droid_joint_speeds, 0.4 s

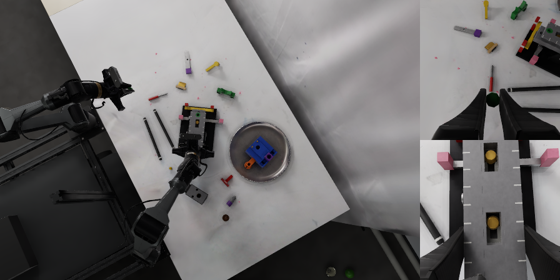R joints 32 111 -68 29 28 -46, 354 -18 77, 28 42 -86, 83 -56 -1, 64. L joints -1 47 -34 -5 41 5, 232 275 207, 66 -5 -75, -8 -100 0, 15. Camera 310 -223 1442, 8 14 -99, 88 -48 0

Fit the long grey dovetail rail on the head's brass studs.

[0.03, 0.08, -0.13, -0.08, 0.05, 0.13, 0.50, 0.00, 0.00, 0.00, 0.00, 0.00, 0.00, 0.99]
